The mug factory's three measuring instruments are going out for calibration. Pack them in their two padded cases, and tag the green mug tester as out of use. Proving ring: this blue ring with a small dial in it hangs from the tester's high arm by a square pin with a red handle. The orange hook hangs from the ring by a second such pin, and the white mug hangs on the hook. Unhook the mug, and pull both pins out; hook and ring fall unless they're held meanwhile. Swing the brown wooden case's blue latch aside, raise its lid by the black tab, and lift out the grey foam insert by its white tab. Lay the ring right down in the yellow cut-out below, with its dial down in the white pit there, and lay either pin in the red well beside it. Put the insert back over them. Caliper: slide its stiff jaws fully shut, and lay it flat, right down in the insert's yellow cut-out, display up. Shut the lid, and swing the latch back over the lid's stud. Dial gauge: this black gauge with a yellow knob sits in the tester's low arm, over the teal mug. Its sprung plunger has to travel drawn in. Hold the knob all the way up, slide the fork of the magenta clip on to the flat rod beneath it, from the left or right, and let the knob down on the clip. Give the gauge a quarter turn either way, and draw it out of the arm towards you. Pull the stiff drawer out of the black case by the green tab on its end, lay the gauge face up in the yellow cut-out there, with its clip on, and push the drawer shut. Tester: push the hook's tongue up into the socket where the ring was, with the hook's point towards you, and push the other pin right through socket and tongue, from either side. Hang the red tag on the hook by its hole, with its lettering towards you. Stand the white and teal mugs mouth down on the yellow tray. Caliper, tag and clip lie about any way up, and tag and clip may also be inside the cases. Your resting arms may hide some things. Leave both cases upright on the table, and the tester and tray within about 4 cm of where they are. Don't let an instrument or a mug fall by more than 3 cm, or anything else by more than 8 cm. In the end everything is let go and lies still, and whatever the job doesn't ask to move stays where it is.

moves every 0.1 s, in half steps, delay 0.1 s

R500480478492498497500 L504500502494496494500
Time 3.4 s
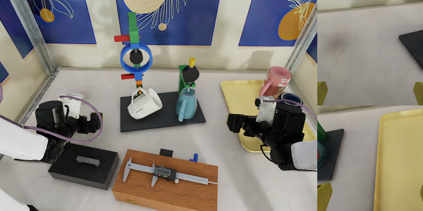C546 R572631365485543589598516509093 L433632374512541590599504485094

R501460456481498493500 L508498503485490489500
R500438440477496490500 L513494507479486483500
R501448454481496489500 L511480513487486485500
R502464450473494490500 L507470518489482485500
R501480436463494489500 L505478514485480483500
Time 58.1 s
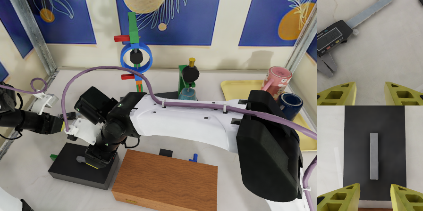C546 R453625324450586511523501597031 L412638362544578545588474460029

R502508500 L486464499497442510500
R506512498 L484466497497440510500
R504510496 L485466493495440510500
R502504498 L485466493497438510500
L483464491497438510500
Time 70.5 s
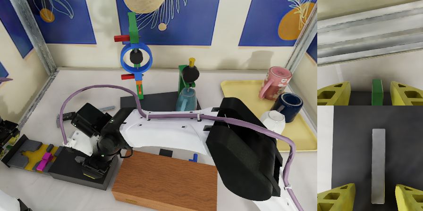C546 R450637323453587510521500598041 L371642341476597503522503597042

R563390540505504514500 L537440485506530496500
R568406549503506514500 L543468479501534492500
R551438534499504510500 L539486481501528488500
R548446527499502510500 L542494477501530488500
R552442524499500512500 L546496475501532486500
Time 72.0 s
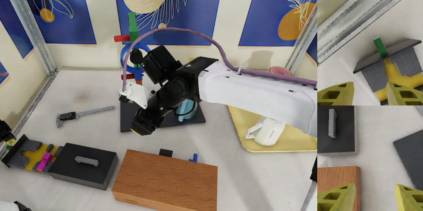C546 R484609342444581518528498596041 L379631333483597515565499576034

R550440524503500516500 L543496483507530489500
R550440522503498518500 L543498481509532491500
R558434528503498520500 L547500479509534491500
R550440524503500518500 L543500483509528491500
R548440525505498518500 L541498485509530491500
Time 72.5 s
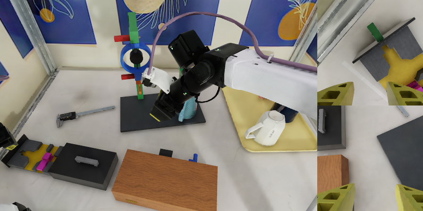C546 R497603350441578521532498595041 L383630330487597519577498564034

R546436527505498520500 L543500485509532491500
R555428536506498522500 L547500481511534491500
R544428533507500520500 L543500485511528491500
R539422535510498521500 L543500487511530491500
R539424535510496521500 L545502487511532491500
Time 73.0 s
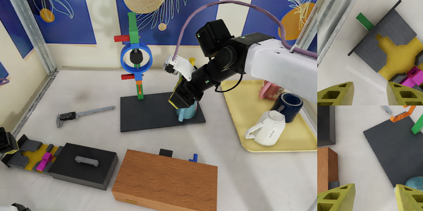C546 R509599357438575523535500594041 L386629327490597524586497551034

R547424543510498523500 L549504484512536493500
R541438537507500520500 L543502487511530491500
R539450539505498518500 L543502489514530493500
R537456541501496518500 L545502489514532493500
R546452553503496520500 L549504486514536493500
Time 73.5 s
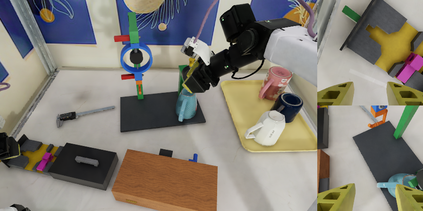C546 R518590364433568528536497593041 L389629325494596527593496536034

R539460543501498516500 L543502491514528493500
R539462539501498516500 L543504491514528493500
R539460539501496518500 L547504491516532495500
R548456549501496518500 L549504490516534495500
R541464539499498516500 L544502493514528493500
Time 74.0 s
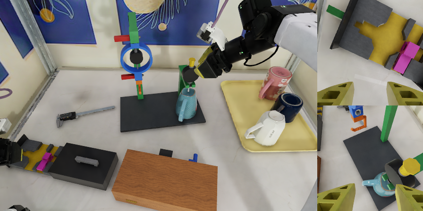C546 R528585375430564531538497592041 L392629323496595532598497520034

R519482539499498516500 L548504493516534495500
R494496534497496516500 L551506488518540497500
R488496531499496514500 L549506490518536497500
R490490523499496512500 L552504492520540499500
R493480511501498512500 L556506492522544498500
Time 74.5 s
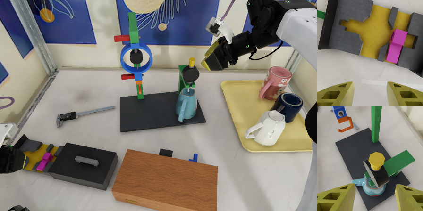C546 R533586383428562531539499592041 L397629320499593537600501500034

R492474507503498512500 L550508494518536497500
R492476505503498512500 L544512503516528495500
R492478505503498510500 L539518511513522491500
R494478506503498510500 L537522513513518491500
R496484506502500506500 L531520518516514493500
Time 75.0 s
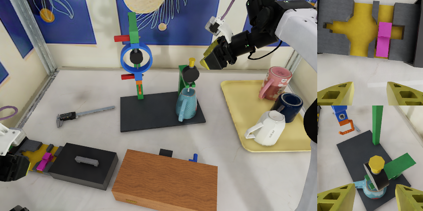C546 R532584383426559531538499593041 L400631318503592540599502487034

R498494506 L528516522516514495500
R502504506 L528516526516514495500
R502506506 L526514526516514495500
R502504506 L526510522516512495500
R502500504 L525506518514510493500
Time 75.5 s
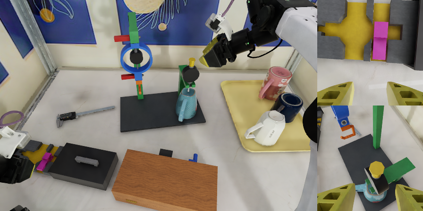C546 R531583383424558531538500593041 L401634319504591541599503483034

R504500502 L525504518514508493500
L525502516514508493500
L525502516514508493500
L525502514511508491500
L521500513512506493500
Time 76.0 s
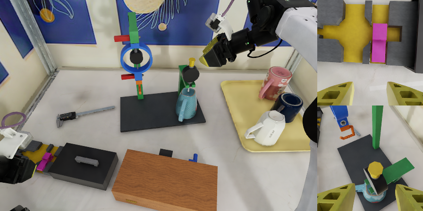C546 R532583383424557531538500593041 L402635319505591542598503481034

L513496511510504495500
L509496507508502497500
L504496506
L502500502
hold
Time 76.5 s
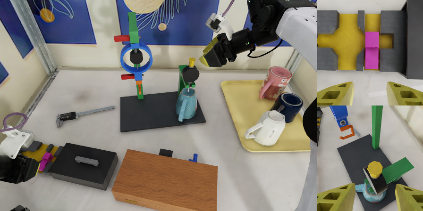C546 R532583384424557531538500592041 L404635321508588547598502479034

hold
hold
L498508506
L497514514502498500500
L497520518
L495524518
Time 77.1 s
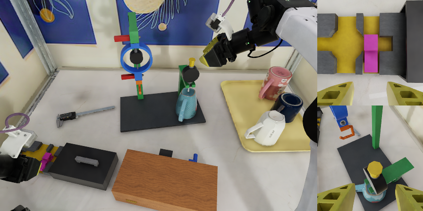C546 R532583384424557531538500592041 L405636322509588547597502478034

L495524520502498500500
L495524520
L495522518
L493520517502496500500
L491516515
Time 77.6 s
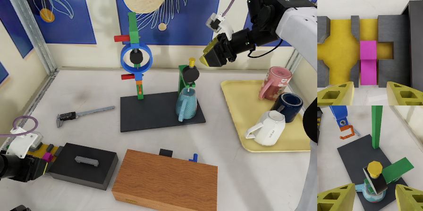C546 R532583384424557531538500592041 L406641325510587548597501477034

L493516511
L499516508500498498500
L500520506
L500516504
L498510504
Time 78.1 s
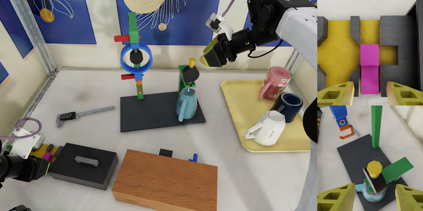C546 R532583384425558531538500592041 L406644327510587549597501477034

L498506502
L498506500
L498506498
L500506498
L500506498
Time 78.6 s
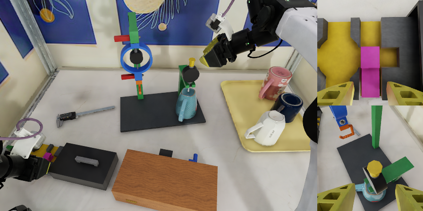C546 R532583384425558531538500592041 L406644327510586550597501477034

L500506498
L500506496
L500506496
L500504496
L500504496
L500504496
L500504496
L500504496
L500504494
L500504494
L500504494
L500504494
L500506494
L500506494494500500476
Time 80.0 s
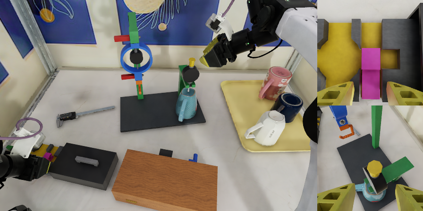C546 R532583384425558531538500592041 L406644328511586550598501478034

L500504494494500500476
L498504494494500502488
L497504492494500502492
L497504492494500502492
L497504492494500502492
L497504492
L497504492
L497504492
L497504492
L497504492
L497504492
L497504492
L497504492
L497506492494500502514
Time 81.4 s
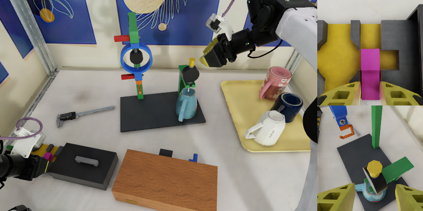C546 R532583384425558531538500592041 L406644328511586550597500478019

L498508494
L497508492
L501508490494500500491
L501506490494500500491
L499506490494500500494
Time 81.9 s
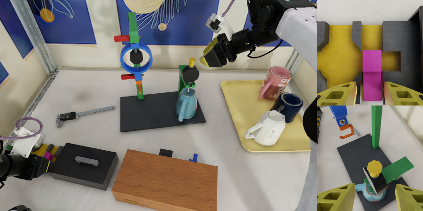C546 R532583384425558531538500592041 L406644329511586551597501477026

L499508490494500502500
L497508490494500502500
L497508488494500502487
L497508488492500503487
L497508488492498503491
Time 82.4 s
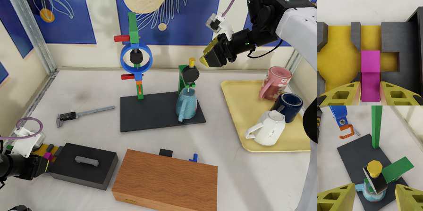C546 R532583384425558531538500592041 L406644329512585551597500477019

L497508488492498503492
L497508488494500502492
L497508488494500502490
L499508490494500500490
L499506490494500500490
L497506490
L497504492
L497504492
L495504492
L495504492
L498498494498500500490
L500492496500500498490
L499492486500502500490
L498496478
L498498472
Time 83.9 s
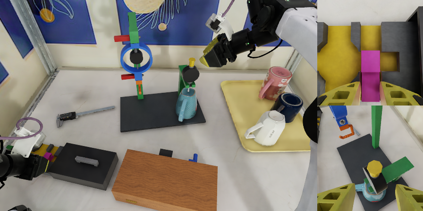C546 R532583384425558531538500592041 L406644328512585551597500477019

L500498472
L500498474
L500498474
L498500474500500498490
L500500478
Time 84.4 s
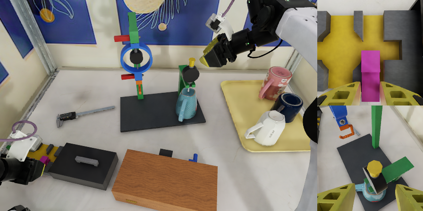C546 R532583384425558531538500592041 L404644325511586550597500478019

L503500482
L503500486
L503500488
L503500490
L503500490
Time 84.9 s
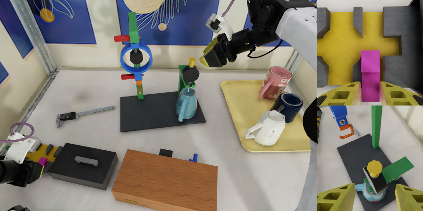C546 R532583384425558531538500592041 L404644324511586550597500477019

L503500492
L504500494
L504500496
L504500498
hold
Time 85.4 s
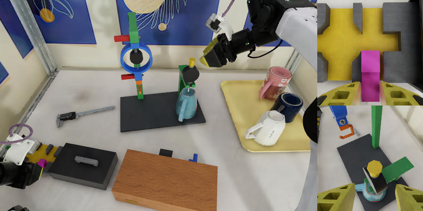C546 R532583384425558531538500592041 L404644323511586550597501478019

hold
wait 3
L502500502502500500514
L502500500500500498512
L502498502502500500508
L493490511
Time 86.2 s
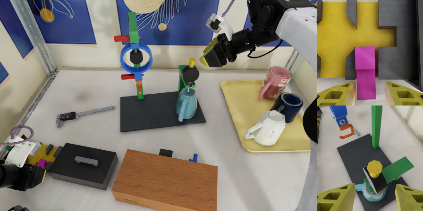C546 R532583384425558531538500592041 L405645321513587548597498478030

L491490515506500504500
L491490513506500504500
L490492507504502504500
L490494501
L490494501
L492502499500502502500
L494506498496502502500
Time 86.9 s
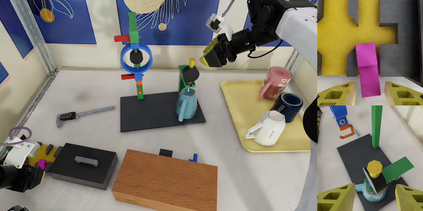C546 R532583384425558531538500592041 L404645320512587548597499477030

L496508498
L496508498
L494504500
L494504500
L494504500
L494504500
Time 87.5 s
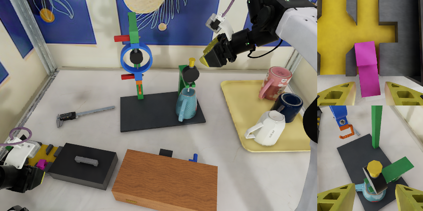C546 R532583384425558531538500592041 L405646320513587547597498477030

L494504500
L492502501
L492500501
L494500500
L496500500
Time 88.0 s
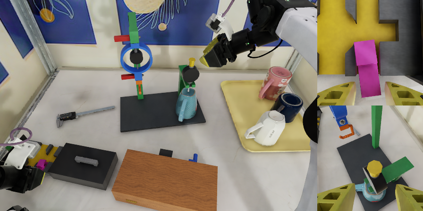C546 R532583384425558531538500592041 L404646320513588547597498477030

hold
hold
hold
hold
L500498500500500500480
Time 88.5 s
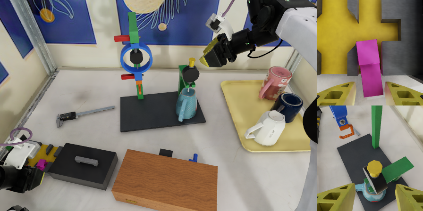C546 R532583384425558531538500592041 L404646320512588546597499477030

L500498500500500500480
L500498500500500500490
L500498500500500500491
L500498502500500500491
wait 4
L502490498498498498490
L504482496
L506460494496498496490
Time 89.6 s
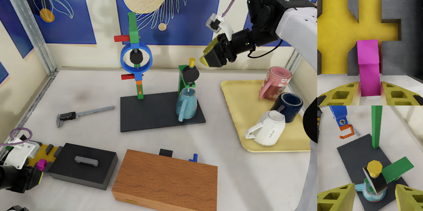C546 R532583384425558531538500592041 L404646320511588546597499477020

L508440493496500494490
L529420510506502504490
L554414522517506511490
L580432524521508511490
L582452524521502509490
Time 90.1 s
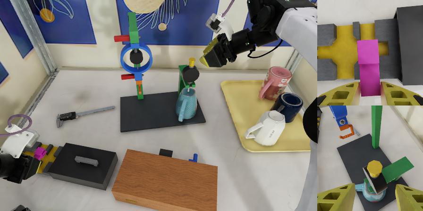C546 R532583384425558531538500592041 L408632324508584553595509471020

L574468523519496507490
L566476525521494507490
L556478532527490508490
L545476539529486510490
L544470547533486510490
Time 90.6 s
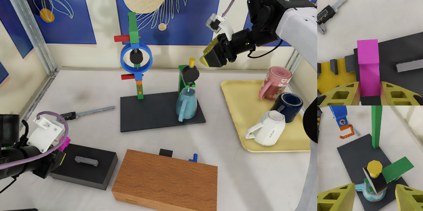C546 R532583384425558531538500592041 L428625327511576564589521460020

L542462553539486511490
L538458555541488509490
L542458557541490509490
L546454559541492509490
L552454556541494509490
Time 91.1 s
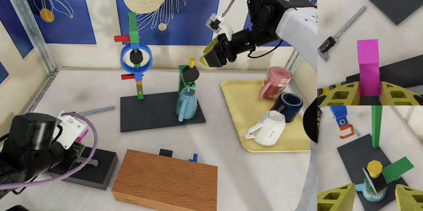C546 R532583384425558531538500592041 L440620333510566575584535459020

L556450556543496509490
L560442558545498507490
L560438556545500507490
L566432555547502507490
L572426557547504509490
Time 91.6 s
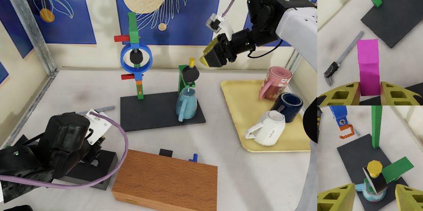C546 R532583384425558531538500592041 L453618340509555583576550459020

L574418557549506507490
L579414560549508507490
L581410560548508505490
L584410558546510505490
L584412558547510507490
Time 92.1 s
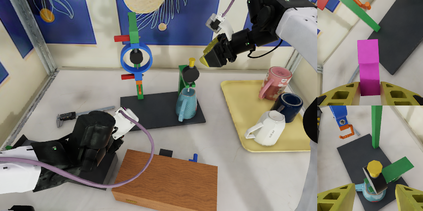C546 R532583384425558531538500592041 L468614348512541590564566462020

L584412558547510507490
L582416556545510507490
L580418558545512507490
L578418558545512507490
L576422557545512507490
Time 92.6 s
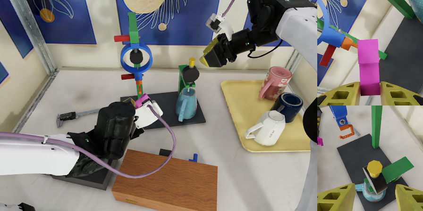C546 R532583384425558531538500592041 L483607359517526595551580469020

L575424561545512509490
L573424565545514509490
L567428561543514507490
L557430566543514509490
L551434564543512509490
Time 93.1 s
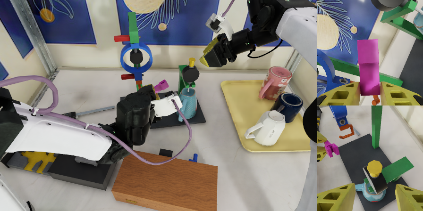C546 R532583384425558531538500592041 L496602370523510597539590482020

L546440559539512509490
L535446544532510504490
L531450534528508502490
L528452528526506500490
L526458526524506498490
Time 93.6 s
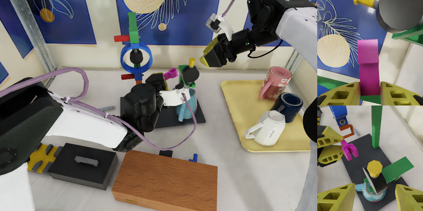C546 R532583384425558531538500592041 L504597379527498596529595494020

L522466522520506499490
L516468521518504497490
L515468519516504497490
L515470519516504495490
L515470519516504495490
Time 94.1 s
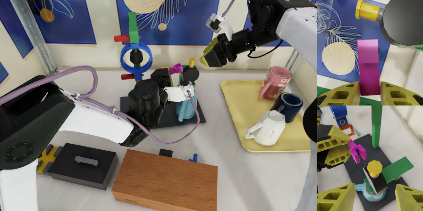C546 R532583384425558531538500592041 L507595383529493595526597499020

L513474517516502495490
L507478512514502495490
L505478508512502493490
L502478506512502493490
L502478506509502491490
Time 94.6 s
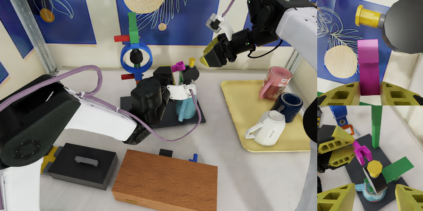C546 R532583384425558531538500592041 L509594384530491595524597501020

L502478506509502491490
L500480506509502491490
L500486504508502493490
L500490500
L502494500
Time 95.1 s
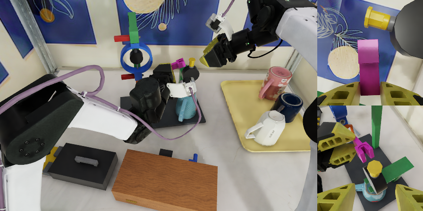C546 R532583384425558531538500592041 L509592385531487594527596505020

hold
hold
hold
L500504500
L500504500
L500504500
L500504500
L500504500
L500504500
L500504500
L500504500
L500504500
L500504500
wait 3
R489506509
R479512516502502502500 L500504500
R479510516
